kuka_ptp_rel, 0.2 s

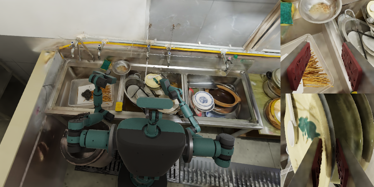R joints 153 -107 64 57 13 -53 -101, 600 -95 165, 57 47 -67, -51 -44 -74, 12. L joints -143 -104 110 -127 5 123 0, 504 304 400, 58 -20 -79, -34 -94 -1, 32. Camera -175 50 1464, 46 2 -89, 7 -100 2

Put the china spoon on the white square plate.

R: PTP_REL {A1 0.11, A2 0.07, A3 0.12, A4 0.03, A5 0.26, A6 -0.26, A7 -0.12}
R: GRIP(0.0)
L: GRIP(30.6)
